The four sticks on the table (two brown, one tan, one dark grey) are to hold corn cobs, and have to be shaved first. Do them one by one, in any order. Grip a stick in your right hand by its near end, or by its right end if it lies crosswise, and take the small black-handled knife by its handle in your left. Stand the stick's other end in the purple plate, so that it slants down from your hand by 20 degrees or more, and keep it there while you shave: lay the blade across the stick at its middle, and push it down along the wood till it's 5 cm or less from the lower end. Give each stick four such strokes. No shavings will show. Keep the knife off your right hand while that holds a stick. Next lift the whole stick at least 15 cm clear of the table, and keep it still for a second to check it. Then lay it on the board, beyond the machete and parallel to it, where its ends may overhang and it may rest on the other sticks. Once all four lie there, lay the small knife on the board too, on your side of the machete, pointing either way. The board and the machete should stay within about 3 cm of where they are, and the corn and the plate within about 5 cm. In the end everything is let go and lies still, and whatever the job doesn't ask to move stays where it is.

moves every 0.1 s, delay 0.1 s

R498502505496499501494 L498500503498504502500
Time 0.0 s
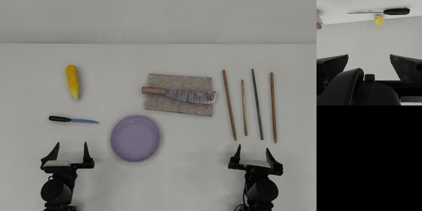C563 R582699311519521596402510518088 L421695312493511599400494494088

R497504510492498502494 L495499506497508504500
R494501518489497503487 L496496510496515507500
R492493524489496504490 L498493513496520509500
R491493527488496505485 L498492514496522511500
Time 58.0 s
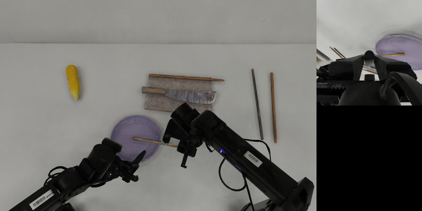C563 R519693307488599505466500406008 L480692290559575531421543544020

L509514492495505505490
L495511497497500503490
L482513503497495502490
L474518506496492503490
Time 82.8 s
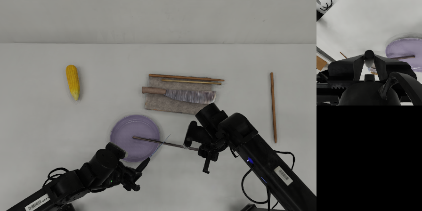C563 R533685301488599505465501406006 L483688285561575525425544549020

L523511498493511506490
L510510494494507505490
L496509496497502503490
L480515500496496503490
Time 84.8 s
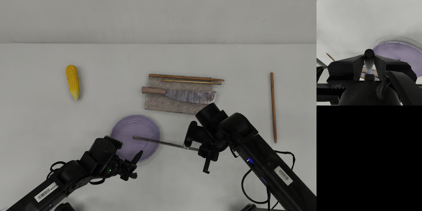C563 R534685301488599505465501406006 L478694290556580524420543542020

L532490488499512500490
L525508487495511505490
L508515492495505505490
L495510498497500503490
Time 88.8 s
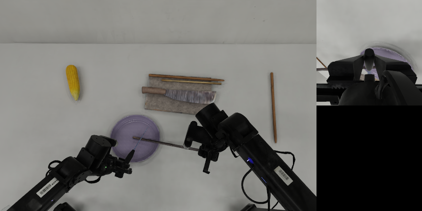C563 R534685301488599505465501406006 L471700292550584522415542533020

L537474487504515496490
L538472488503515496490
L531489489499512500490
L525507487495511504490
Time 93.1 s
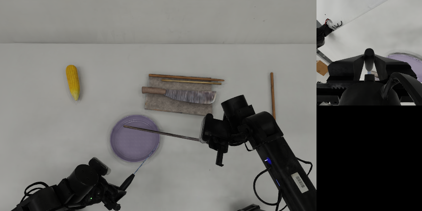C563 R536678307463592513475504403006 L470687269562577516427548549020

R500494505503495508494 L502497502
R500493506504495509494 L501497502
R499494505504495508494 L501498502
R498495503503496506494 L501498502
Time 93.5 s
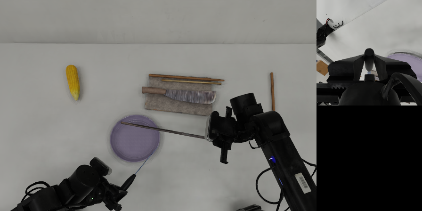C563 R536676310455588515478505403006 L471687269562577516428548550020

R498495503502497506494 L501498501
R499495504502497507494
R500495504502497507494
R499496502502497504494
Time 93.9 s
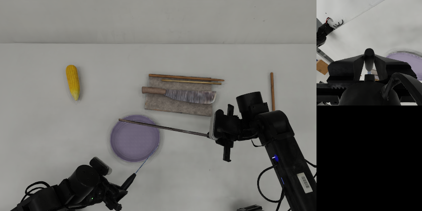C563 R537675311448584516480507402006 L471686270562576517428548550020

R498498500501498502494
R498499500
R498499500
R498499499
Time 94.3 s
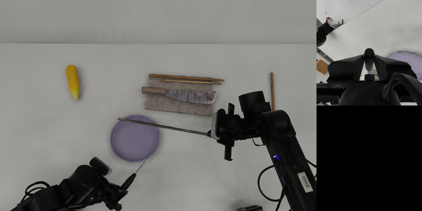C563 R537674312447583517482508402006 L471686270562576517428548550020

R498499499
hold
hold
hold
hold
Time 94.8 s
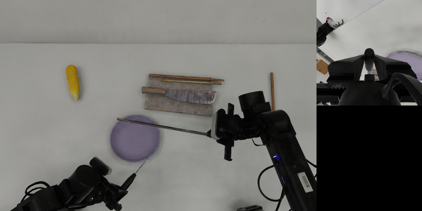C563 R536674311446583516482508402006 L471686270562576517428548550020

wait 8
R504505511
R507510522501499500494
R509513532503498500494
R510513536504498500494
R510512536504498500494
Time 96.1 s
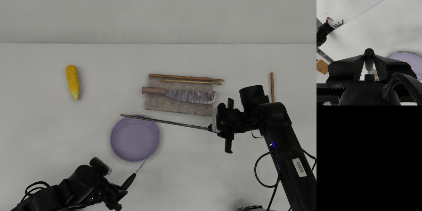C563 R539678319446582516483508402006 L471686270562576517428548550020

R511513535504498499494
R510513535504498499494
R510513535504498500494
R510513536504498500494
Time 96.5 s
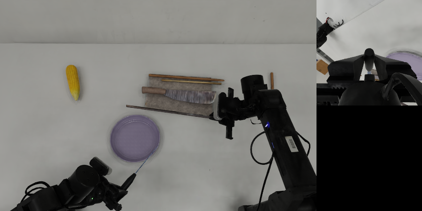C563 R542684332446582518485512402006 L471686270562576517428548550020

R511513536504499500494
R511513535503499500494
R511514535503498499494
R511514535503498499494
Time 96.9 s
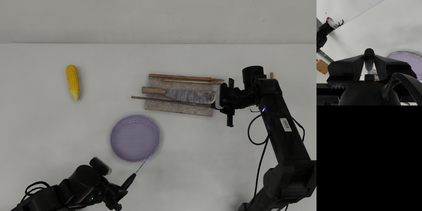C563 R546689346446581520487516402006 L471686270562576517428548550020

R511514534503498500494
R511515534
R510515534502499500494
R510516533502499499494
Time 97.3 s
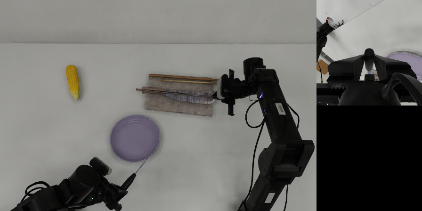C563 R550695359445581522489519403006 L471686270562576517428548550020

R511516533502498499494
R512517533502498500494
R511518531
R509522526500499500494
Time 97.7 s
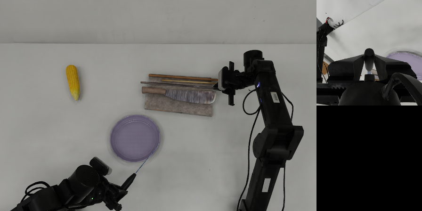C563 R554700372446580525491524403006 L471686270562576517428548550020

R507525520
R506524515500499500494
R505520513
R504514510
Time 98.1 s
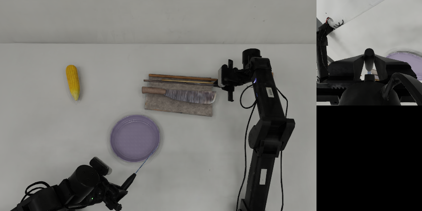C563 R556708380445580525492525403006 L471686270562576517428548550020

R503513506
R502513503
R502513503
R502514501
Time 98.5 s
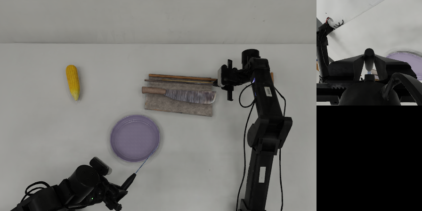C563 R557711383445580525493526404006 L471686270562576517428548550020

R502514501
R502514501
R502514501
R502511501
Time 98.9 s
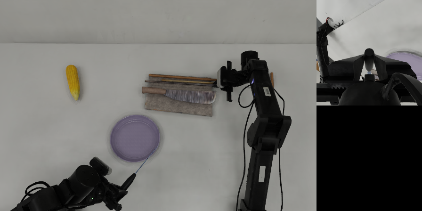C563 R557714383445580525493526404006 L471686270562576517428548550020

R502508500499501500514
R501506499499501500509
R501504499499501500505
R502502500
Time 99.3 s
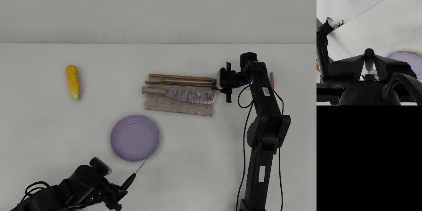C563 R557716383445580525493526404015 L471686270562576517428548550020

R501502500
R501502499
R501503499
R501503499
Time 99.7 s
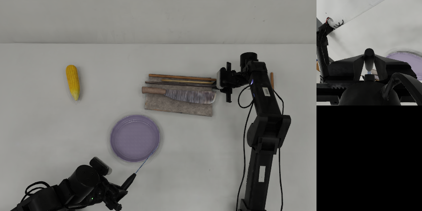C563 R557716383445580526492526404014 L471686270562576517428548550020

R501502499
R501502499
R500502500
hold
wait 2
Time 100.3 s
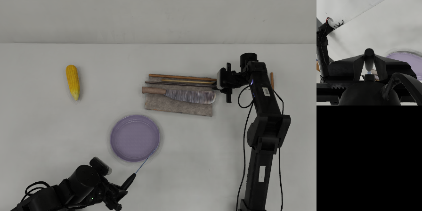C563 R557717383445580525492525403014 L471686270562576517428548550020

hold
R507488497
R514477494
R522469486500505501500
R526465480499511502500
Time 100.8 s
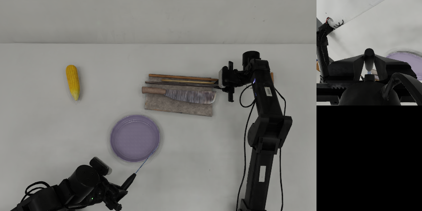C563 R560713382446580525491524403014 L471686270562576517428548550020

R525468479499517503500
R523474481499520504500
R521477482500521504500
R523477482500522503500
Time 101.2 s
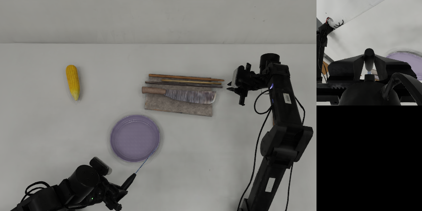C563 R569702373449579534470521407014 L471686270562576517428548550020

R524476482500522503500
R524476482500522503500
R524480482499522503500
R524483481499522503500
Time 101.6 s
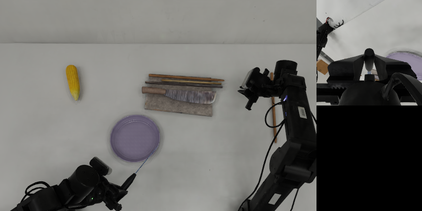C563 R578694366457578546445518418014 L471686270562576517428548550020

R524490481499521503500
R524496481500521503500
R524504481500522503505
R525508482500522502505
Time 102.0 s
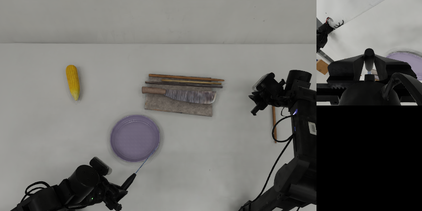C563 R586692358468578553425513436015 L471686270562576517428548550020

R526511483500522502506
R526512483501522502500
R526512482501522502505
R526511482501522502500
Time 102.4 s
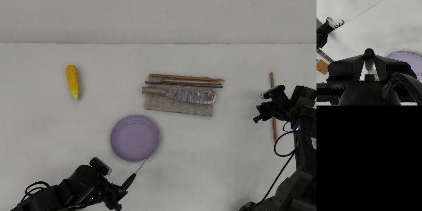C563 R595698350480579558409508458022 L471686270562576517428548550020

R526511482501522502505
R526512482501522502500
R526512482501522501505
R526511482501521501500
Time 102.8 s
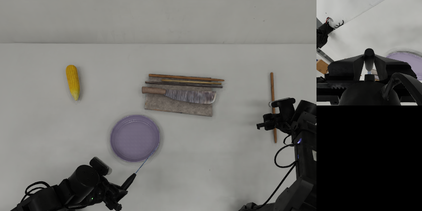C563 R604704342493580560401503484028 L471686270562576517428548550020

R518504490501514500500
R516504491501512500500
R516506490502512500500
R516508488501513500500
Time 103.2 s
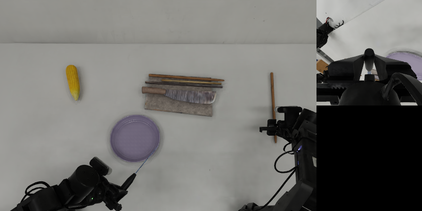C563 R610708337502581559400501503030 L471686270562576517428548550020

R512502494502509499500
R508502499502505499500
R506505500502503498500
R505507500501502498500
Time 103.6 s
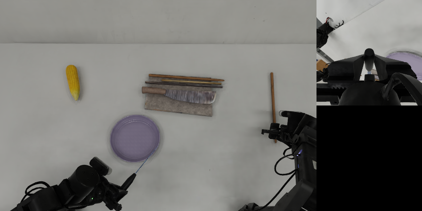C563 R613711334507581558401500513030 L471686270562576517428548550020

R505505500502502498500
R505503501502502498500
R505504501502502498500
R505504501502502498500
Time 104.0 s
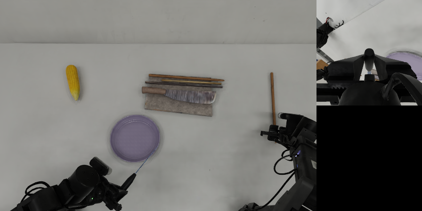C563 R614715334508581558401499515030 L471686270562576517428548550020

R504503500
R504500501
R504497502
R503496502
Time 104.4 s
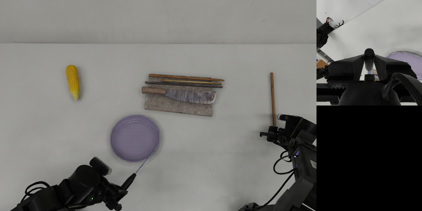C563 R614717334509581558401499516030 L471686270562576517428548550020

R503496502
R503496501
R502497501
R501499500
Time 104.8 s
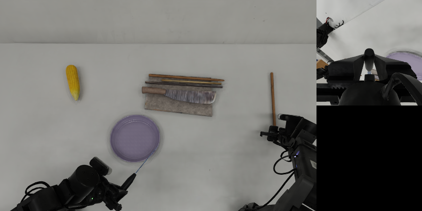C563 R615716334510580559401500517030 L471686270562576517428548550020

R501500500
hold
hold
R500503500
R500507500
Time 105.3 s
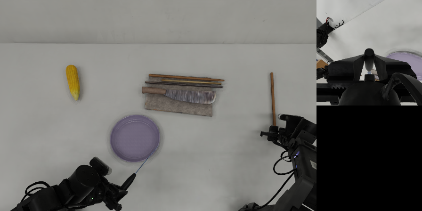C563 R615716334511580559401501517030 L471686270562576517428548550020

R500510500
R500510500
R500506501500500500470
R500503501500500500470
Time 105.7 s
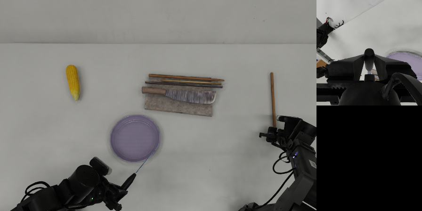C563 R615719334511580559401501517023 L471686270562576517428548550020

R500501500500500500483
R500501500499500500490
R500501500499500500490
R500501500499500500490
R499487499
R498472499
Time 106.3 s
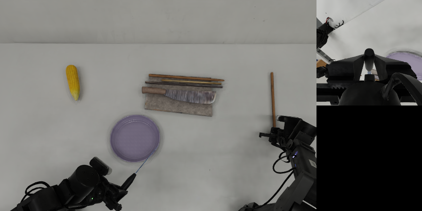C563 R615719334511580559401501517010 L471686270562576517428548550020

R485462495499493500490
R472461491497487499490
R462474487495482499490
R460485486495481499490
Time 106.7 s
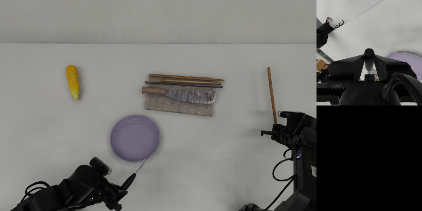C563 R609706332507581558400504508010 L471686270562576517428548550020

R468493488496485499490
R468492490496485499490
R466491489496484499490
R470491490497486499490
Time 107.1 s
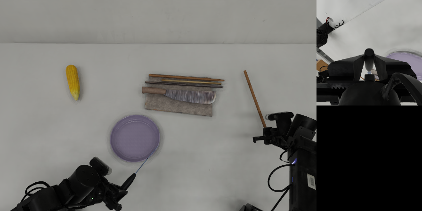C563 R597702327498585553401505488010 L471686270562576517428548550020

R470490490497486499490
R466489489497484498490
R470490490497486498490
R471490489497486498490
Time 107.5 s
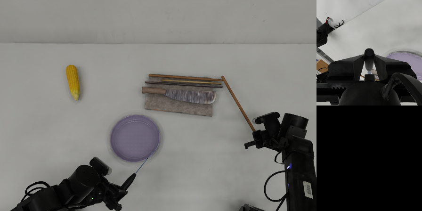C563 R585699323490587548405507469010 L471686270562576517428548550020

R468489488496484498490
R471490489497486499490
R471490489497486499490
R468490487496485498490
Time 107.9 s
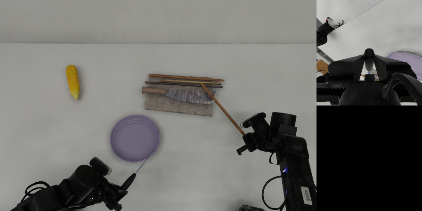C563 R574696319484589542413507452010 L471686270562576517428548550020

R471490489497486498490
R471490488496486498490
R468489487496485498490
R472490489497487499490
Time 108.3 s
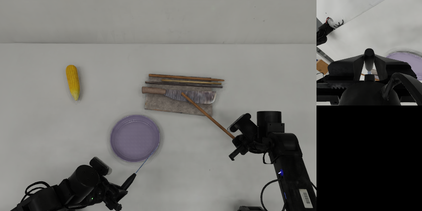C563 R562692315479592535424507436010 L471686270562576517428548550020

R472491488496487499490
R469490487496485498490
R472491488497487499490
R472491488496487499490
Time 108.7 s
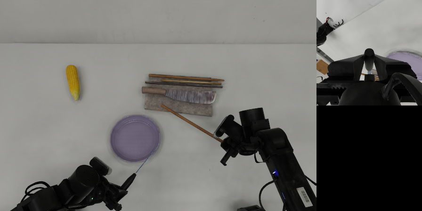C563 R551689310476593526437506422010 L471686270562576517428548550020

R470490487496486498490
R472491488496488499490
R477492489497490499490
R481493491497491499490
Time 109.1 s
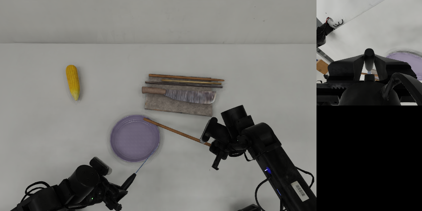C563 R540686306474595518452503412010 L471686270562576517428548550020

R483493492497492499490
R487495493498494499490
R489496494498495499490
R491496495498496499490
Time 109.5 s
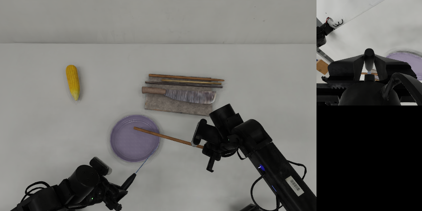C563 R534685304475596513461502408010 L471686270562576517428548550020

R494497496
R496499496498498497490
R495500496497498494490
R497502497496499493490
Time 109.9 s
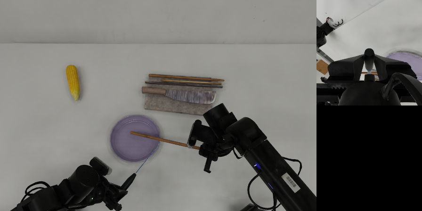C563 R532684303477597510465501406010 L471686270562576517428548550020

R500503497496500494490
R502503498497501494490
R501502498497500494490
R502502498498501496490
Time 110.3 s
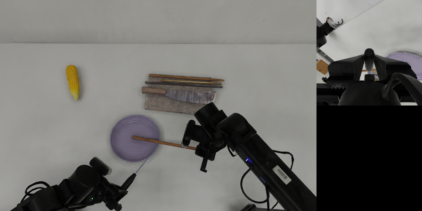C563 R531685303485599507466501406010 L471686270562576517428548550020

R503502497498501497490
R503501496
R503501497
R504501497
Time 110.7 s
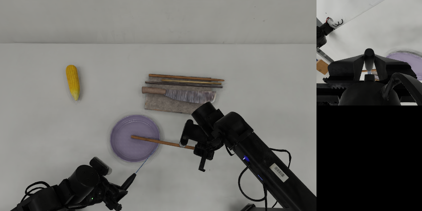C563 R530686303486599506466501406010 L471686270562576517428548550020

R504501497
R503500497
R502500498
hold
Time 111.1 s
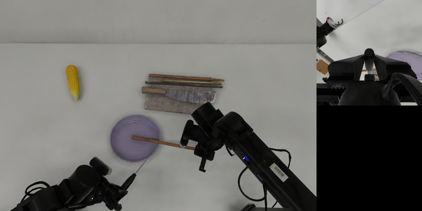C563 R531686302487599505466500406010 L471686270562576517428548550020

hold
hold
L510502512500500502490
L519503523501500503490
L525504530502501503490
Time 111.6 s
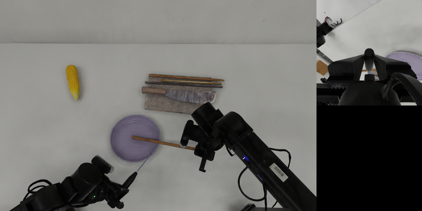C563 R531686302488599505465500406010 L473687272561578517426546549020

L518501521
L518501520500502500490
R500500500500500499490 L522502523498503501490
L527504528498504501490
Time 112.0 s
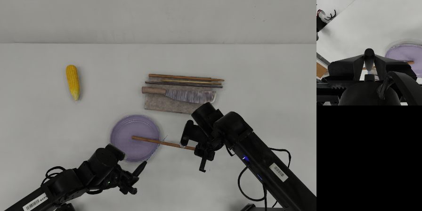C563 R531686302488599505465500406010 L480688281558580517425544550020

L525508513495508504490
L523511498492511507490
L509512493492507506490
L494511496495502504490
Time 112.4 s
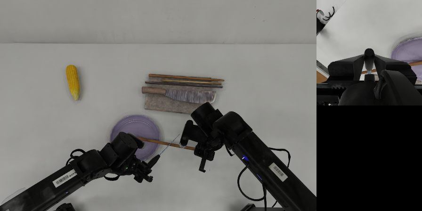C563 R531686302489599505466501406011 L489692287554584507427543553020

L479515501495495504490
L470521504494491505490
L473519504495492504490
L473518504495491504490
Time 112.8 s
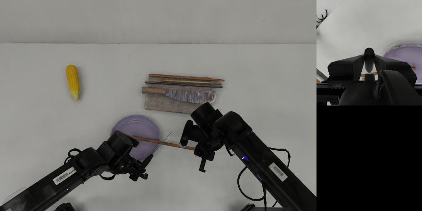C563 R531686302489599505466501406011 L482696288550586507422542546020

L470519506494489504490
L475516505495491503490
L476516506494490503490
L473518508493488503490
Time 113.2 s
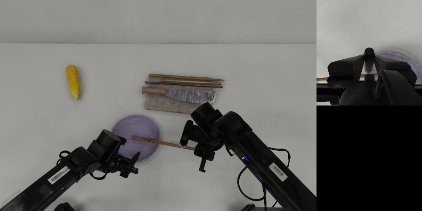C563 R531686302489599505466501406011 L473702291545589509415540533020

L478515506494491503490
L487504502498495501490
L492495501502497498490
L506487495504503496490
